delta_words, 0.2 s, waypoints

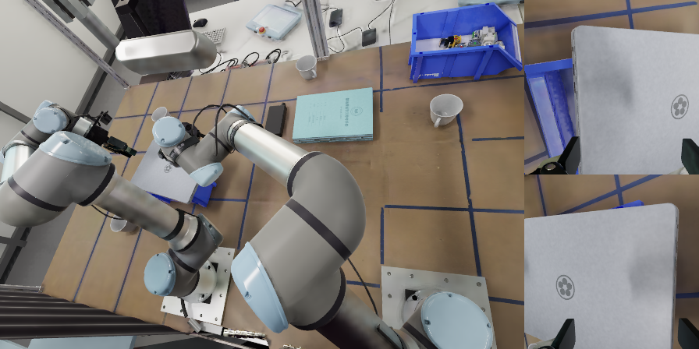R -544 704 445, -46 87 18, 81 50 -31, 88. L -795 705 544, 46 87 -18, 81 -50 -32, 87. Camera 927, -30 84 44, 94 34 0

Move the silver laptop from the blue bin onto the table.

R down 30 tipaway 0 L down 28 tipaway 0
